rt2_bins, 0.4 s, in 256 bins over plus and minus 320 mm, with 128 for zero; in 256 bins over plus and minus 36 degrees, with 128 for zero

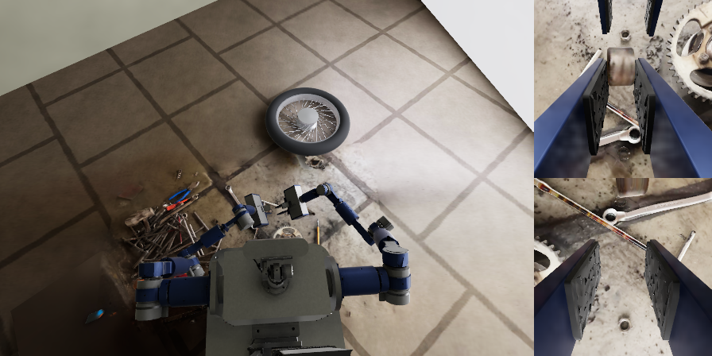R 449 -68 185, 4 60 -80, 96 19 20, 28. L 435 -7 210, 29 -43 -85, -95 -25 -20, 16. Camera -140 31 1600, 49 -3 -87, -6 -100 0

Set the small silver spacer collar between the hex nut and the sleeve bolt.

0 128 132 130 128 127 133 171 127 126 130 126 127 126 255
